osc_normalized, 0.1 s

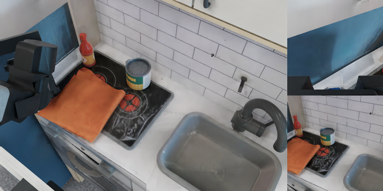R 296 166 92, 42 74 -53, 87 -50 -1, 23. Camera 113 -278 638, 46 33 -82, 58 -81 0

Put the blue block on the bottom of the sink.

[-0.005, -0.018, 0.064, -0.002, 0.007, -0.003, 0.64]
